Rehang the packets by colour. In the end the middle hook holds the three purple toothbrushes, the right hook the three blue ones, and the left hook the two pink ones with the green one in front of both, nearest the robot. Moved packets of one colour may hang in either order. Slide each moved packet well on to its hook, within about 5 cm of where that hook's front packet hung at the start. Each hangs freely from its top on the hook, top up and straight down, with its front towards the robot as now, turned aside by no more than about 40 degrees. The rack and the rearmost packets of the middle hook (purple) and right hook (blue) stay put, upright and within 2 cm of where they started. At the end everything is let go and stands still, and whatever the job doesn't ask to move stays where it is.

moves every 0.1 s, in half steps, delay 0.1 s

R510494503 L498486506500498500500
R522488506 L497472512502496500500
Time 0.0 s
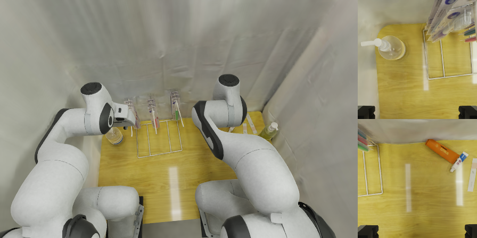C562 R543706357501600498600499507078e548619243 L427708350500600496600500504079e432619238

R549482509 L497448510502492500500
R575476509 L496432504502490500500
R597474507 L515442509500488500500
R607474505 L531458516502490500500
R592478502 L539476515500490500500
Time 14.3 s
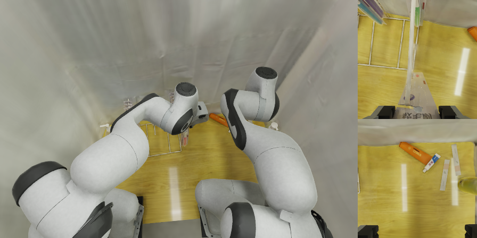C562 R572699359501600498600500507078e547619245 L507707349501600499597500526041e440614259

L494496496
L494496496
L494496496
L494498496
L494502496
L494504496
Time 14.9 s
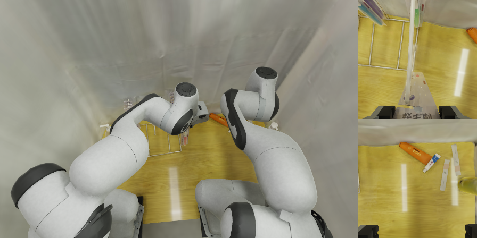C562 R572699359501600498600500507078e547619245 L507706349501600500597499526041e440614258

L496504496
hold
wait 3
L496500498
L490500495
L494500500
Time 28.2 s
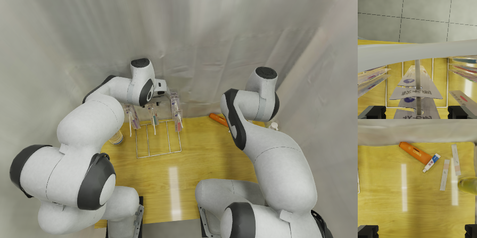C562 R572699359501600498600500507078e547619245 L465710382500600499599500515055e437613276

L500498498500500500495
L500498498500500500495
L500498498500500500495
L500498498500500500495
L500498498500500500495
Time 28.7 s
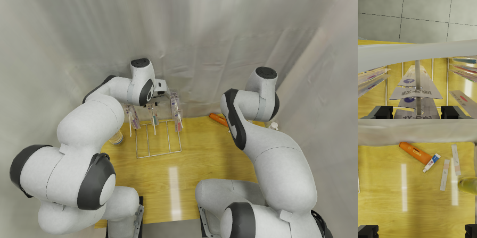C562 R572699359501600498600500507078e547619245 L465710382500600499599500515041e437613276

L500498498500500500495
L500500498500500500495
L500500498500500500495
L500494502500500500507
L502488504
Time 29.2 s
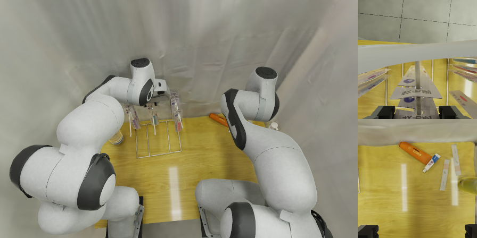C562 R572699359501600498600500507078e547619245 L465710382500600499599500515041e437613275

L500488500
L498492496
L497496484
L498498472
L501500460
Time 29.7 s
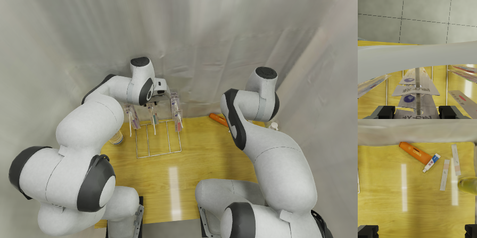C562 R572699359501600498600500507078e547619245 L465708382499600499599501515041e437613274

L506502447
L510504439
L514504435
L514504435
L516502435
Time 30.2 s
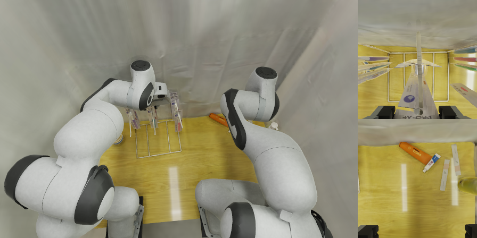C562 R572699359501600498600500507078e547619245 L466708375498600499599502514041e437613267

L516502437
L516502437
L514502437
L514502437
L514502437
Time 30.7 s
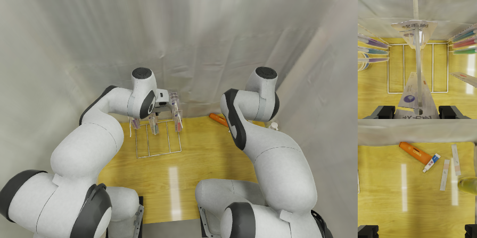C562 R572699359501600498600500507078e547619245 L468707366499600499599502513041e437614258

L516502437
L516502437500494496500
L516502437500494496500
L514502437500494498500
L514502439502494498500
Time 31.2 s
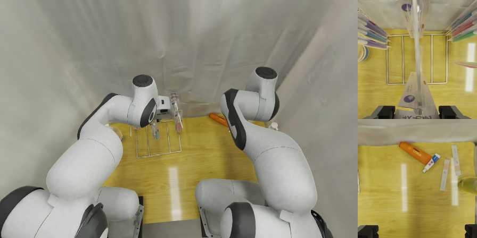C562 R572699359501600498600500507078e547619245 L470707356499600498599501512041e436616249

L516502439502494498500
L516502437502494498500
L516502437502494498500
L514502437502494498500
L514502437502494498500
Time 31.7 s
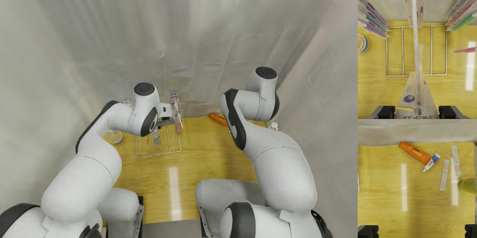C562 R572699359501600498600500507078e547619245 L471707347499600498599502513041e434618241

L514502437502494496500
L522502440502494496500
L530502442502494496500
L547502459
L560502476
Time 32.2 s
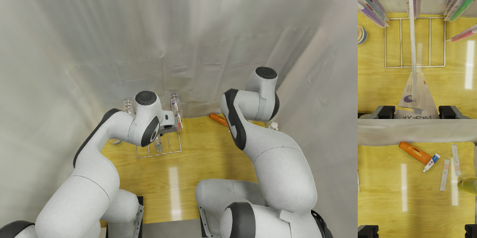C562 R572699359501600498600500507078e547619245 L475706339499600499599501513041e432621233

L580502491
L594500504
L599500513
L610504521496496496500
L618510522494496496500
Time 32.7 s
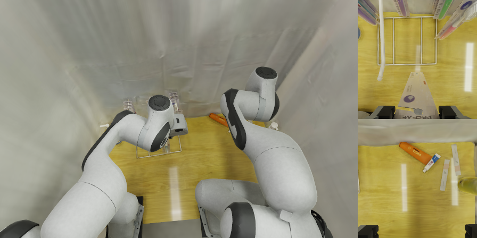C562 R572699359501600498600500507078e547619245 L487705337498600502599502513041e433621235

L612514522492496495500
L608516523492496495500
L596516524494496494500
L576514523494496494500
L554514532496494496500
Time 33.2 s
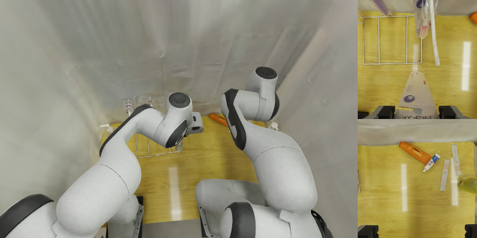C562 R572699359501600498600500507078e547619245 L502705339499600500599501513041e437617244

L535512540496494498500
L523512545
L519512541
L517512537
L514512533
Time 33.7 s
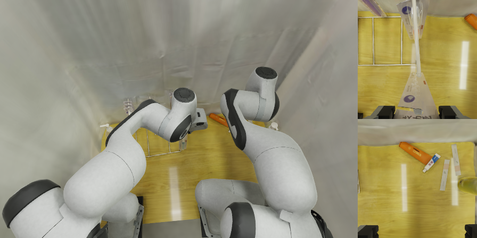C562 R572699359501600498600500507078e547619245 L505705343500600499599500514041e439616250

L510512531
L510510529
L510510529
L508510528
L508510526
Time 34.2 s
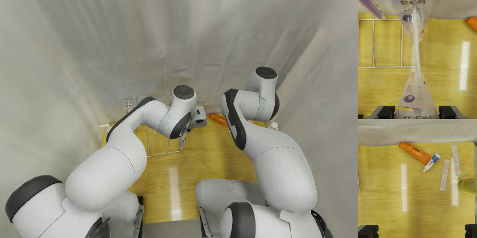C562 R572699359501600498600500507078e547619245 L504705345499600499599501514041e440615252

L508512524
L509512521
L511510519
L511510519
L511510519
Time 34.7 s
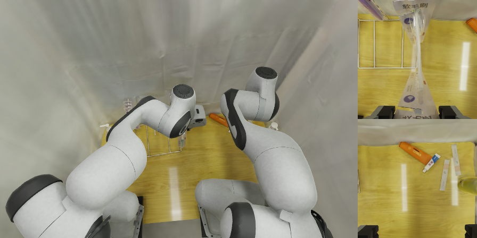C562 R572699359501600498600500507078e547619245 L504705346499600499599501515041e440615254

L511510517
L509508511
L506506506
hold
hold
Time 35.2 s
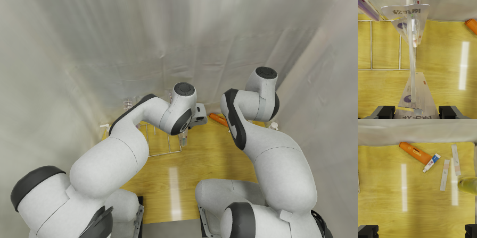C562 R572699359501600498600500507078e547619245 L505707349500600498599500515041e440614257

L498496496
L498496496
L498496494
L498496494
L498496494
L498496494
L498496494
L496496496
L496496496
L496498496
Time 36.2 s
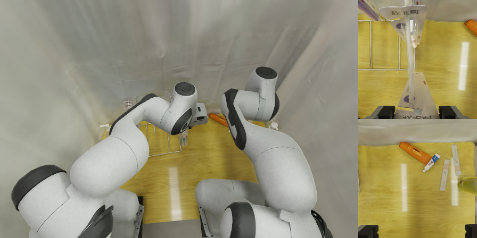C562 R572699359501600498600500507078e547619245 L506707349500600498599500515041e441614257

L496502496
L496504494
L496504496
L496504496
hold
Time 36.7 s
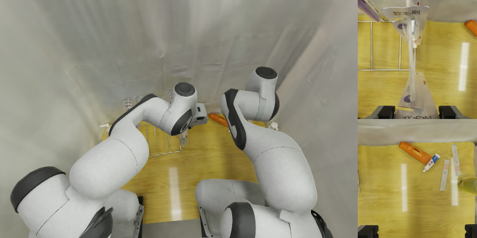C562 R572699359501600498600500507078e547619245 L505707348500600499599500515041e440614257

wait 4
L502500504
L503500508
L503500510
L503500514
L503500518
L501500520
L498500522
L494500526
L494500524
L498500522
L499502520
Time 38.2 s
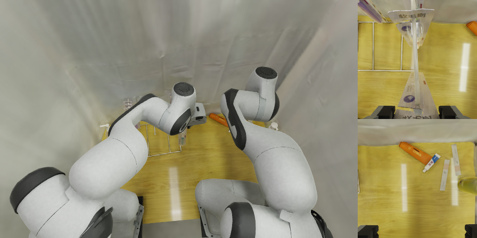C562 R572699359501600498600500507078e547619245 L504707349499600499599501516041e440614257

L501502518
L501502518
L501502518
L503502518
L505502516
L507504512
L509504507
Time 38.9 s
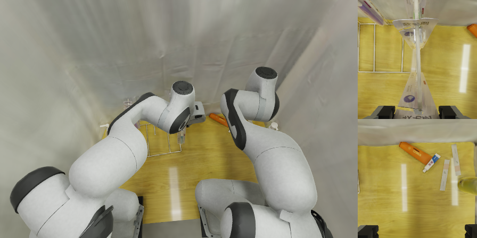C562 R572699359501600498600500507078e547619245 L503706351499600499599501516041e441614257

L506504504
L504502502
hold
hold
hold
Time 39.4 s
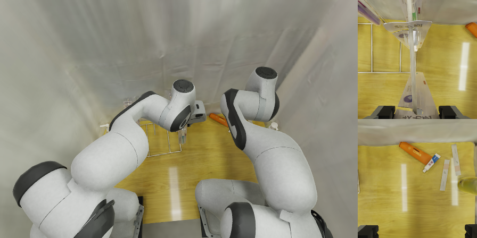C562 R572699359501600498600500507078e547619245 L504707352500600498599500515041e441614260

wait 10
L500500506
L503502512
L500504524
L498506534
L497508544
L498510552
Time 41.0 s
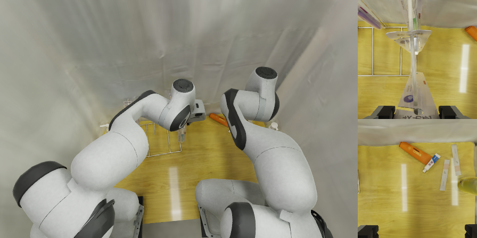C562 R572699359501600498600500507078e547619245 L503706354499600501599501515041e441614261

L503512544
L505516542494500496500
L505514540494502496500
L504514536
L504514530
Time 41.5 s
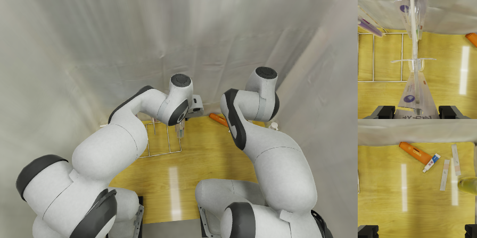C562 R572699359501600498600500507078e547619245 L502706360499600501599500515041e441614264

L504514526
L504514526
L504514524
L500514524
L496514522
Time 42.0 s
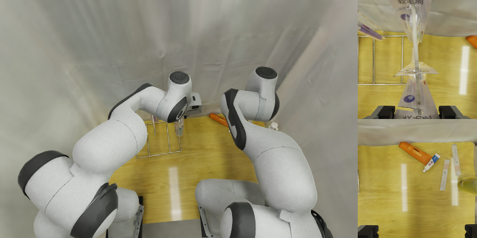C562 R572699359501600498600500507078e547619245 L501707363500600501599500515041e442614267

L497514520
L501514516
L503514514
L505514512
L505514512
L505512512
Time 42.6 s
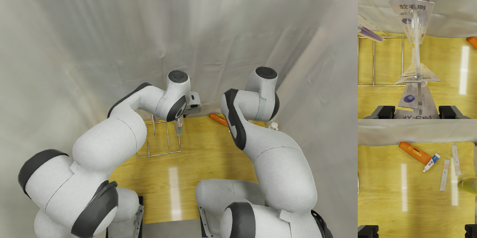C562 R572699359501600498600500507078e547619245 L500707364500600500599500515041e442614268

L505508510
L504504506
L504500502
L502496498
L500496496
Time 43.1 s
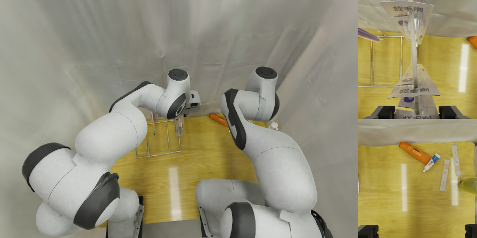C562 R572699359501600498600500507078e547619245 L501709366501600498599500515041e442614271

L500496494
L500498494
L500498494
L500498494
L500498494
L498498494
L498498496
L498498496
L498498496
L498498496
L498498496
L498498496
L498500496
L496502496
L498502496
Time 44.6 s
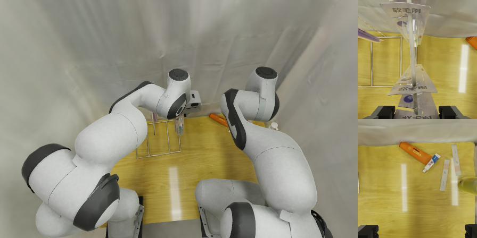C562 R572699359501600498600500507078e547619245 L501708365500600499599500514041e442614271

hold
hold
hold
hold
L500500500500498500533
L500500500500498500533
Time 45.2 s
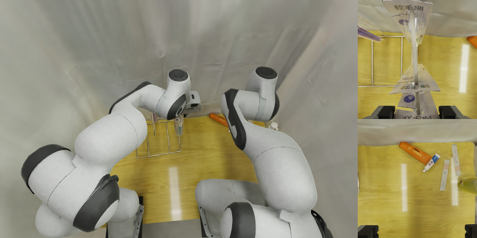C562 R572699359501600498600500507078e547619245 L500708365500600499599500514051e442614270

L507486508498498500523
L513472515496498500500
L515446513492498499500
L513424509488498499500
L484428503488498497500
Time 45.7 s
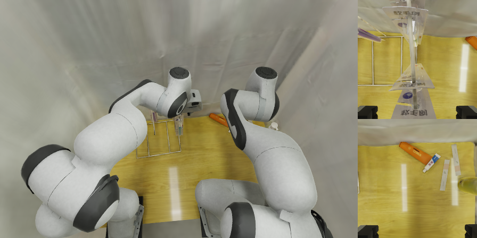C562 R572699359501600498600500507078e547619245 L501704365500600497599501514074e441614270

L456442499488498497500
L428468501490500495500
L412486504490502495500
L422498503491502493500
L418504506492502495500
